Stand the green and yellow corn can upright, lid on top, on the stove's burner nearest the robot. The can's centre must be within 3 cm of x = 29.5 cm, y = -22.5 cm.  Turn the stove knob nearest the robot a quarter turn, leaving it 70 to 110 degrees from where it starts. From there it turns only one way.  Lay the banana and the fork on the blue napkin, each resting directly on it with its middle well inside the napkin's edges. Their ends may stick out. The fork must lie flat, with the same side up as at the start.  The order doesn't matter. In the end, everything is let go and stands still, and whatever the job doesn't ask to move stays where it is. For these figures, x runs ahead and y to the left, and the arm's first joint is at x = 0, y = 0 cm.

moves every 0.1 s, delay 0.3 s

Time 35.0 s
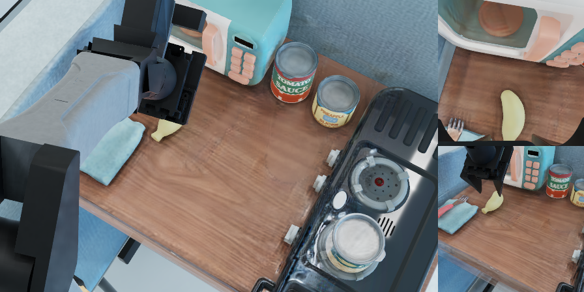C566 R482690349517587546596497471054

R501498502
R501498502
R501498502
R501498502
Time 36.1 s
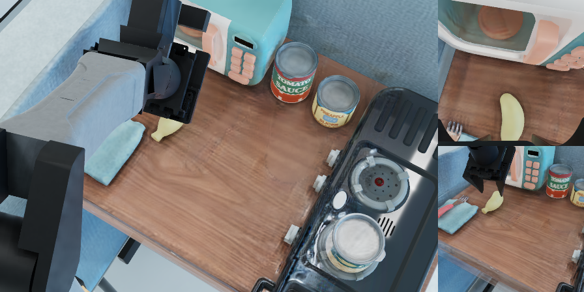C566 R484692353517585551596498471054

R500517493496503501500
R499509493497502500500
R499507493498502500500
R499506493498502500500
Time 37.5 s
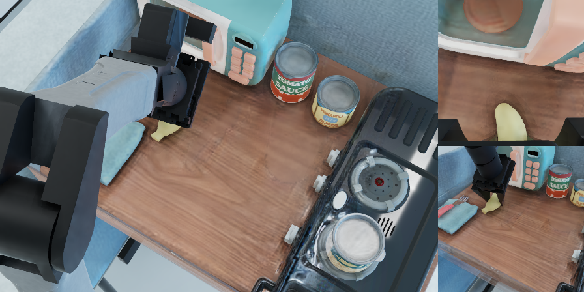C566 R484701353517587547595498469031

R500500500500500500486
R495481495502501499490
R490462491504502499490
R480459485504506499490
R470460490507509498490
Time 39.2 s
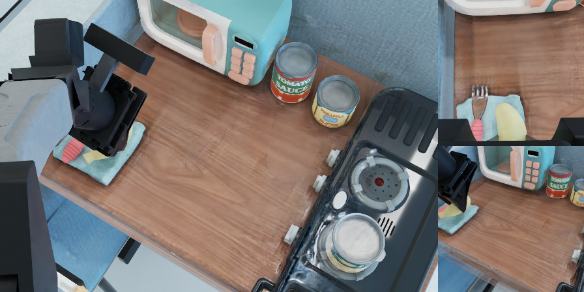C566 R461695337530588538584495446030

R497504503
R497506501
R497508501
R497505502
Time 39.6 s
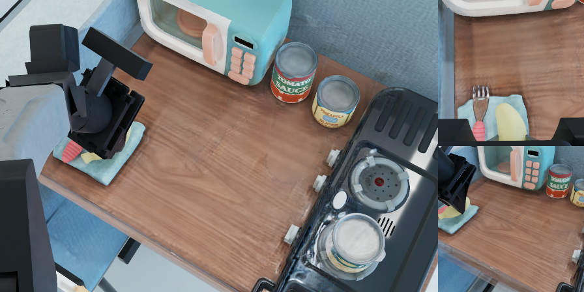C566 R461696338531586540583497444030

R497503501
R497500501
R497500501
R497500501
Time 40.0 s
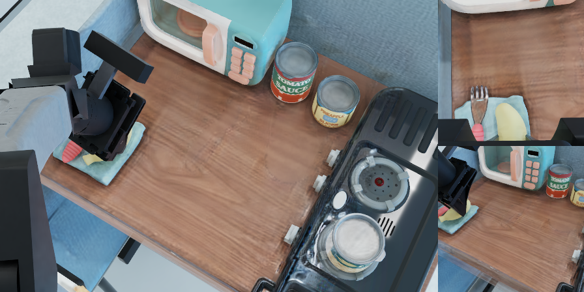C566 R461698338531587539582496443030

R497500501
R497500501
R498500501
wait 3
R500499501500500501514
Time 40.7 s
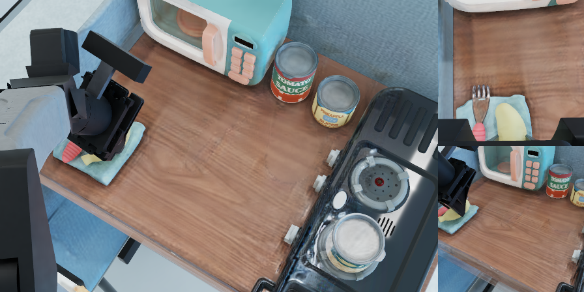C566 R461698339531587540583496444030

R500499501500500501514
R500499501501500501512
hold
hold
hold
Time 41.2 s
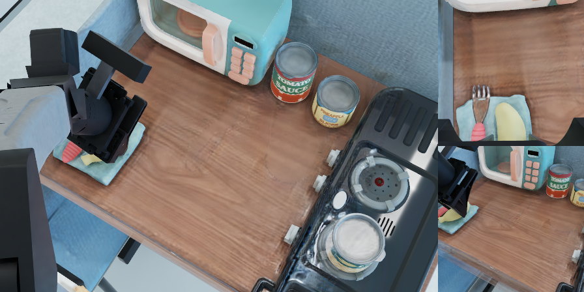C566 R461698339531587540583496444043

hold
R499494499501500500500
R498488500503500500500
R499477501505500500500
R499466504506500500500
R501459505506502499500
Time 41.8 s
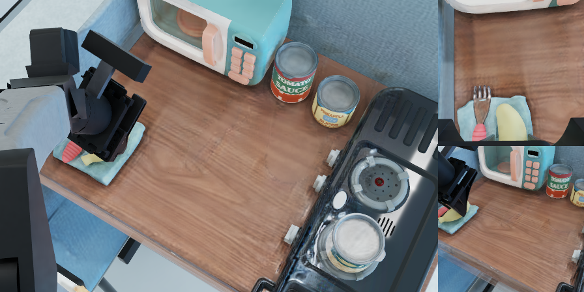C566 R461698339531586540583496444043

R503453510507504498500
R508453509509509493500
R514456505510514488500
R518461501509518485500
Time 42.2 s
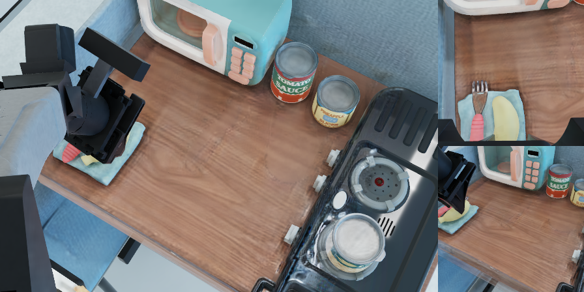C566 R461691336531587538582496443043

R521462500510521483500
R523461502512523482500
R523460503513523481500
R523460503513523481500
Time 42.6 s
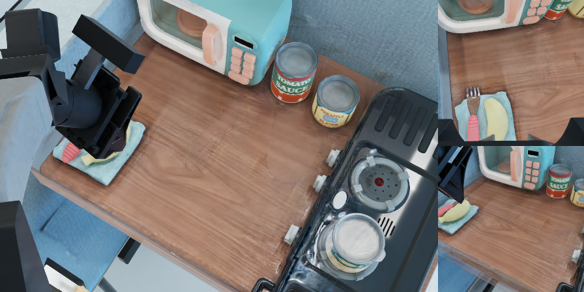C566 R464682333546582534573486433043

R523461503513523481500
R516472507512517486500
R509481511511510491500
R504487510508505495500
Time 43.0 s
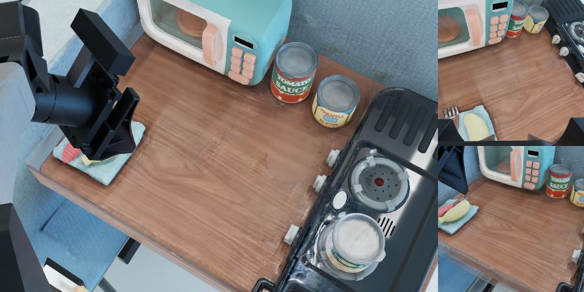C566 R469673329567570524554477419043

R502489508505502497500
R500490508504501497500
R500490507504500498500
R500492506503500498500
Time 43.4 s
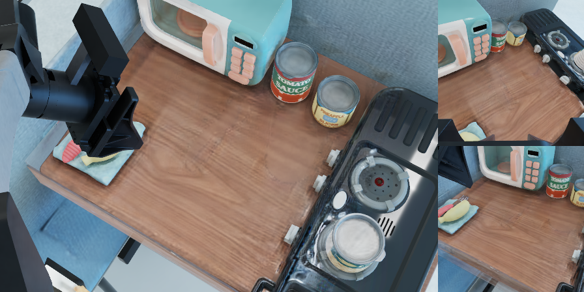C566 R471671329573564523545479413043

R500495503
R500497502
hold
hold
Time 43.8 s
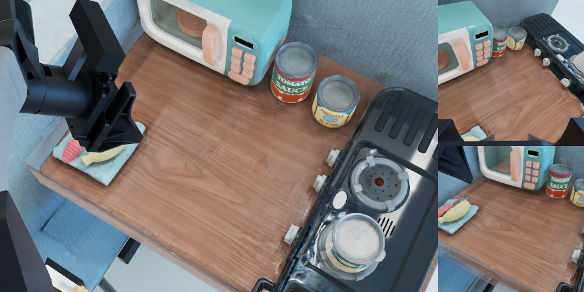C566 R471669331574562524544481412043

hold
hold
hold
hold
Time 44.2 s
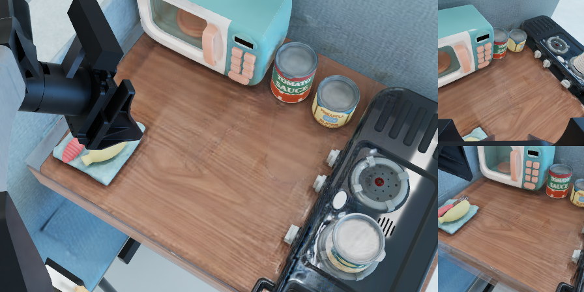C566 R471668331575562525544482412043

hold
hold
hold
hold
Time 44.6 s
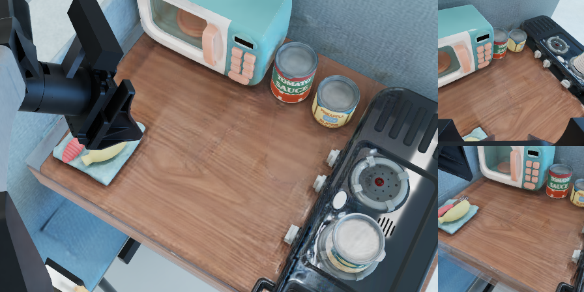C566 R471668331575562525544482412043

hold
hold
hold
hold
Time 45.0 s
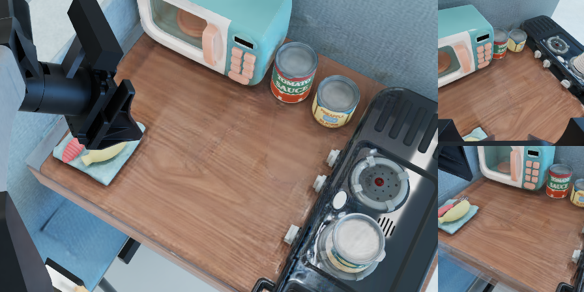C566 R471668331575562525544482412043

done
